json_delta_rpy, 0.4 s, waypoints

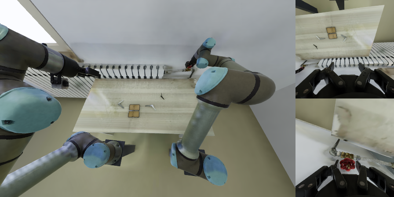R 843 -338 129, 34 5 -94, -33 94 -7, 63. L 375 355 434, 47 -2 -88, 3 100 -1, 88. Camera 79 9 770, 47 8 -88, 9 -99 -4

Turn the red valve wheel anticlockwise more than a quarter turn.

{"right": {"position": {"x": -0.2, "y": 1.8, "z": 5.2}, "rotation": {"roll": 2.3, "pitch": -2.0, "yaw": -43.1}, "grip": 0.72}}
